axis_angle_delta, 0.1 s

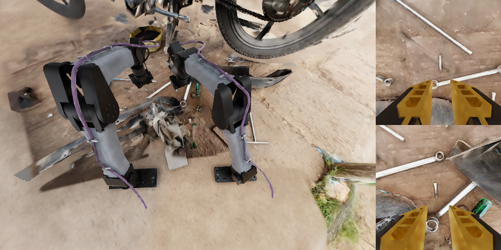R 487 26 82, 30 17 -94, 47 -88 -1, 33. L 495 227 82, 25 18 -95, 51 -86 -2, 27. Camera 60 3 589, 33 -3 -94, -4 -100 2

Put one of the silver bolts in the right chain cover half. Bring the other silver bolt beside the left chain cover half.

right position: 0.1 0.5 -2.8; rotation: -0.04 0.00 1.00 2.6; gripper: 3.2
left position: 1.2 0.8 -2.5; rotation: -0.25 -0.97 -0.04 0.9; gripper: 2.8
